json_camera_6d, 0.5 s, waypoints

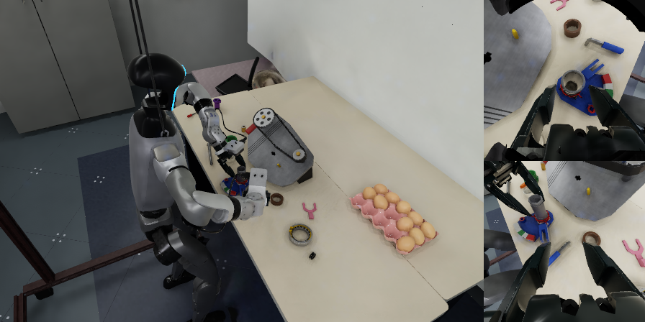R 49 101 1056, 9 -12 99, 99 9 -8, 47. L -10 36 1171, 56 80 22, -60 58 -56, 52. Camera 863, 0 -74 -67
{"right": {"position": [0.049, 0.101, 1.056], "rotation": [0.079, -0.988, -0.129, 0.992, 0.090, -0.083], "gripper": 0.047}, "left": {"position": [-0.010, 0.036, 1.171], "rotation": [0.573, -0.181, -0.799, -0.596, 0.578, -0.558], "gripper": 0.052}}

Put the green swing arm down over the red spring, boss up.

{"right": {"position": [0.049, 0.101, 1.056], "rotation": [0.080, -0.989, -0.127, 0.992, 0.091, -0.084], "gripper": 0.048}, "left": {"position": [0.007, -0.048, 1.185], "rotation": [0.660, -0.435, -0.613, -0.315, 0.581, -0.751], "gripper": 0.065}}
